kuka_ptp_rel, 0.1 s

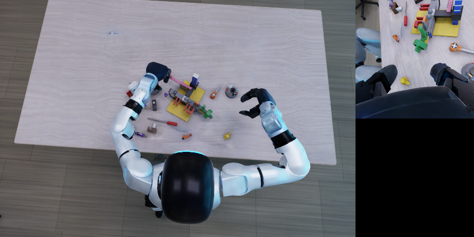R joints -45 -90 29 -19 50 56 1, 278 -220 190, -9 68 -72, 93 -20 -30, 49, tips -20 60 129, -19 118 127, -51 51 53. L joints -67 41 -51 30 22 9 -21, 389 104 119, -14 -7 -99, 85 -52 -9, 28, tips 3 64 127, 3 99 132, 43 43 56. Camera 31 27 996, 23 1 -97, 3 -100 0

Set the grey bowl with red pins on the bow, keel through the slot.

R: PTP_REL {A1 0.10, A2 -0.07, A3 -0.07, A4 -0.02, A5 0.09, A6 -0.08, A7 -0.04}
R: GRIP(56.2)
L: PTP_REL {A1 0.81, A2 -0.18, A3 0.14, A4 -0.42, A5 0.71, A6 3.23, A7 0.81}
L: GRIP(35.5)
